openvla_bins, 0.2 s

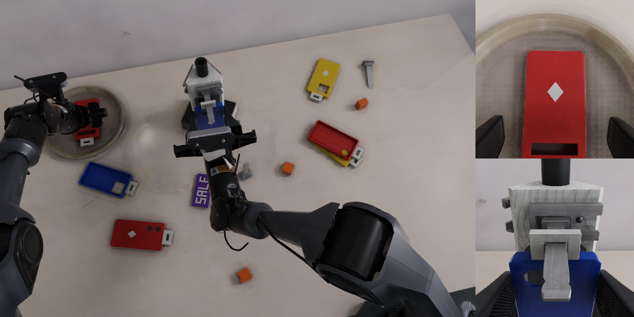R -58 -90 720, -20 -85 48, 98 -19 7, 59. L -372 -95 811, -9 -12 99, 98 -18 7, 80. Camera 764, 0 -38 -92

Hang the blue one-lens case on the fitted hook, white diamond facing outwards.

128 128 128 128 128 128 207 128 128 128 128 128 128 204
